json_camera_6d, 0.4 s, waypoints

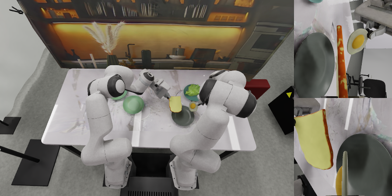R 380 44 1187, -75 49 45, 63 29 72, 4. L 167 -6 1231, 72 70 -7, 22 -32 -92, 8. Camera 1183, -2 -53 -85
{"right": {"position": [0.380, 0.044, 1.187], "rotation": [-0.227, -0.822, 0.523, 0.627, 0.288, 0.724], "gripper": 0.004}, "left": {"position": [0.167, -0.006, 1.231], "rotation": [0.665, -0.645, 0.376, 0.216, -0.317, -0.924], "gripper": 0.008}}

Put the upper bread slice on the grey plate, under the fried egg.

{"right": {"position": [0.380, 0.044, 1.187], "rotation": [-0.227, -0.822, 0.523, 0.627, 0.287, 0.724], "gripper": 0.001}, "left": {"position": [0.186, 0.002, 1.237], "rotation": [0.713, -0.598, 0.367, 0.227, -0.298, -0.927], "gripper": 0.009}}
